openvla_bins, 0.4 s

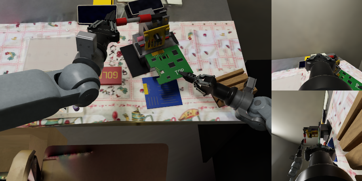R 158 -59 928, -88 -43 22, -1 46 89, 4. L -67 -237 810, 23 -76 61, 97 20 -11, 3. Camera 876, 0 -47 -88

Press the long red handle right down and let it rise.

124 122 132 128 128 128 0 128 128 128 128 128 128 8
